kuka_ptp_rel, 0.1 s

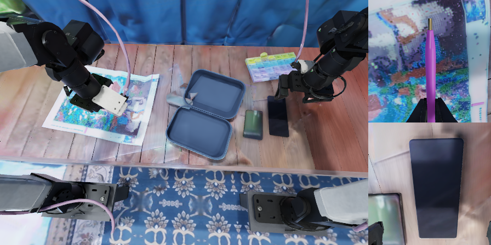R joints -6 104 75 -60 0 0, 328 -344 97, 1 -1 -100, -11 -99 1, 82. L joints -14 93 65 -63 0 96, 268 244 110, -1 1 -100, -94 34 1, 6. Camera 59 -21 529, 36 4 -93, 5 -100 -2

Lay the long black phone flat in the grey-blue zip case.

R: PTP_REL {A1 -0.02, A2 0.11, A3 0.07, A4 0.00, A5 0.00, A6 -0.05}
R: GRIP(82.9)
L: GRIP(0.0)
